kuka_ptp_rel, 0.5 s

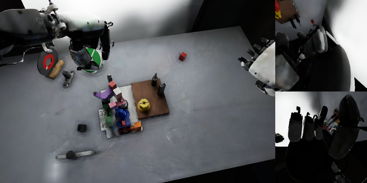R joints -55 -17 47 -12 40 -67, 421 -340 219, 19 19 -96, -82 -51 -26, 34, tips 43 104 69, 46 44 74, 27 74 4, 40 74 -9, 51 73 -27. L joints -2 -77 97 -42 40 100, 521 73 232, -55 -57 -61, 75 -66 -6, 24, tips 35 -98 69, 35 -48 70, 12 -75 5, 24 -77 -10, 38 -77 -26. Camera 224 18 640, 42 -7 -90, -16 -99 0

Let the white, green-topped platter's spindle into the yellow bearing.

R: GRIP(40.0)
L: PTP_REL {A1 -3.91, A2 5.53, A3 -6.95, A4 28.17, A5 -10.40, A6 -33.21}
L: GRIP(36.3)
L: SET_thumb({thumb_x -0.3, thumb_y -2.2, thumb_z 0.6})
L: SET_index({index_x 0.1, index_y 2.0, index_z 0.7})
